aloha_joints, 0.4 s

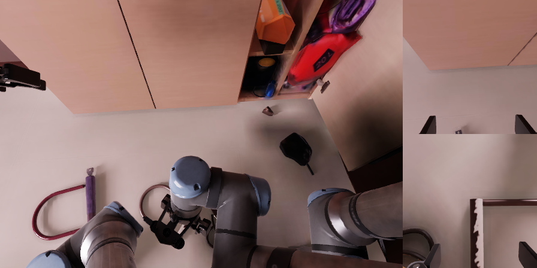R joints -8 -87 -134 -45 101 -67, 133 49 79, -18 10 -98, 51 86 0, 87. L joints -44 -53 -111 -86 69 41, 373 384 408, 47 -2 -88, 1 -100 3, 88. Camera 72 -8 754, 48 2 -88, 1 -100 -1
[-0.775, -0.919, -1.944, -1.503, 1.212, 0.708, 1.00, -0.132, -1.513, -2.338, -0.783, 1.762, -1.169, 0.99]

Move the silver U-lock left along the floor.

done
